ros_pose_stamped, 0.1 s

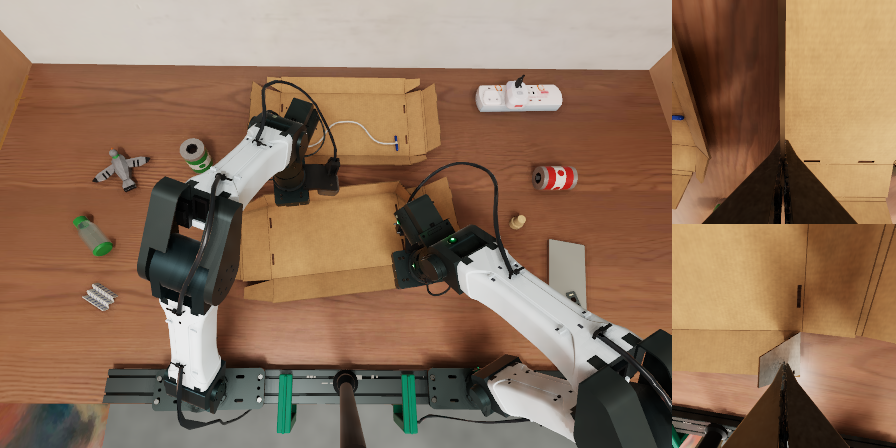R 218 -124 58, 10 11 -99, 17 -98 -9, 0. L 385 112 41, 0 0 -100, -99 -12 0, 3. Camera 65 30 790, 32 -1 -95, 0 -100 1
right_pose: {position: {x: 0.2177, y: -0.1236, z: 0.0583}, orientation: {x: -0.994, y: -0.084, z: -0.053, w: 0.049}}
right_gripper: {position: 0.0000}
left_pose: {position: {x: 0.3853, y: 0.1120, z: 0.0405}, orientation: {x: -0.748, y: 0.663, z: -0.002, w: 0.001}}
left_gripper: {position: 0.0030}

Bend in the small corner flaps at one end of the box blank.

right_pose: {position: {x: 0.2299, y: -0.1273, z: 0.0735}, orientation: {x: -0.996, y: -0.054, z: -0.068, w: 0.032}}
left_pose: {position: {x: 0.3852, y: 0.1121, z: 0.0403}, orientation: {x: -0.749, y: 0.663, z: -0.001, w: 0.001}}
left_gripper: {position: 0.0000}
